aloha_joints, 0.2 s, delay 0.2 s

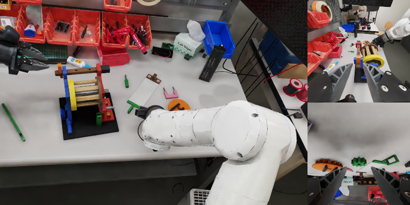R joints 47 -79 -73 -112 -7 20 24, 563 -164 43, 70 -7 -71, 11 99 1, 61. L joints -31 -45 54 -48 -97 -2 -80, 565 219 225, 23 -83 -50, -96 -28 3, 26. Camera -15 -8 858, 60 -15 -79, 0 -98 18
[-0.537, -0.784, 0.943, -0.846, -1.699, -0.040, -1.400, 0.31, 0.814, -1.372, -1.278, -1.954, -0.124, 0.340, 0.421, 0.74]

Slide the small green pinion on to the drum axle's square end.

[-0.535, -0.782, 0.942, -0.846, -1.697, -0.038, -1.399, 0.31, 0.767, -1.391, -1.278, -1.909, -0.122, 0.347, 0.425, 0.74]
